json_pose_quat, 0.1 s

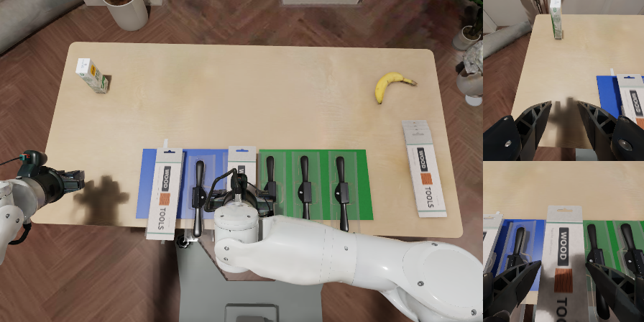R 439 55 90, 50 2 -87, 5 -100 0, 73. L 450 470 140, 50 3 -86, 6 -100 0, 42. Camera 293 32 854, 29 3 -96, 7 -100 -1
{"right": {"position": [0.439, 0.055, 0.090], "rotation": [0.005, -0.966, -0.027, -0.258], "gripper": 0.073}, "left": {"position": [0.450, 0.470, 0.140], "rotation": [0.007, -0.965, -0.030, -0.261], "gripper": 0.042}}

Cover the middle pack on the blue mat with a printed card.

{"right": {"position": [0.438, 0.064, 0.091], "rotation": [0.009, -0.965, -0.026, -0.261], "gripper": 0.067}}
